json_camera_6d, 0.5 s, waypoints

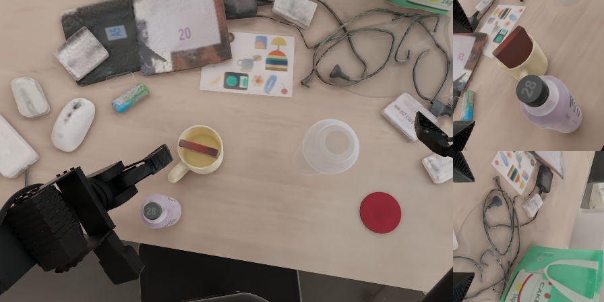R 387 -98 651, -33 -65 68, 91 -41 5, 108. L -144 14 643, 25 -32 91, -87 35 36, 108. Camera 807, 0 -17 -99
{"right": {"position": [0.387, -0.098, 0.651], "rotation": [-0.248, -0.639, -0.729, 0.911, -0.409, 0.048], "gripper": 0.108}, "left": {"position": [-0.144, 0.014, 0.643], "rotation": [0.430, 0.883, 0.187, -0.866, 0.345, 0.361], "gripper": 0.108}}

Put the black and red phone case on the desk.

{"right": {"position": [0.387, -0.098, 0.651], "rotation": [-0.248, -0.639, -0.729, 0.911, -0.409, 0.048], "gripper": 0.108}, "left": {"position": [-0.076, 0.025, 0.637], "rotation": [-0.149, 0.935, 0.322, -0.979, -0.186, 0.087], "gripper": 0.108}}
